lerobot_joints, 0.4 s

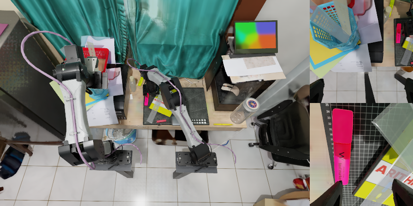R joints 30 158 128 -64 0 24, 426 27 64, -6 -3 -100, 10 -99 3, 54. L joints 14 74 90 -78 5 11, 274 271 436, 46 2 -89, 2 -100 -1, 90. Camera -154 3 1081, 46 0 -89, 2 -100 1
{"right_j1.pos": 29.9, "right_j2.pos": 157.8, "right_j3.pos": 128.2, "right_j4.pos": -63.9, "right_j5.pos": -0.2, "right_j6.pos": 24.5, "right_grip.pos": 61, "left_j1.pos": 13.6, "left_j2.pos": 74.0, "left_j3.pos": 89.6, "left_j4.pos": -78.5, "left_j5.pos": 5.4, "left_j6.pos": 11.4, "left_grip.pos": 100}

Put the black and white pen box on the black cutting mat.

{"right_j1.pos": 22.6, "right_j2.pos": 144.7, "right_j3.pos": 107.8, "right_j4.pos": -49.5, "right_j5.pos": -1.2, "right_j6.pos": -5.0, "right_grip.pos": 63, "left_j1.pos": 13.6, "left_j2.pos": 74.0, "left_j3.pos": 89.6, "left_j4.pos": -78.5, "left_j5.pos": 5.4, "left_j6.pos": 11.4, "left_grip.pos": 100}
